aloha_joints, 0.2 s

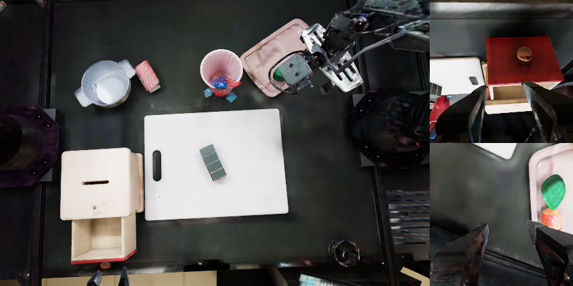R joints -28 -17 42 5 67 -57, 97 -257 118, -10 0 -100, 89 45 -9, 47. L joints -57 36 -19 16 105 30, -296 200 115, 55 5 -84, -7 100 1, 41. Camera -134 -23 712, 17 0 -99, -5 -100 -1
[-0.995, 0.622, -0.334, 0.287, 1.834, 0.523, 0.67, -0.496, -0.301, 0.734, 0.089, 1.161, -1.002, 0.76]

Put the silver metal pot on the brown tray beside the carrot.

[-0.929, 0.566, -0.328, 0.290, 1.834, 0.557, 0.78, -0.418, -0.327, 0.766, 0.118, 1.179, -0.910, 0.77]
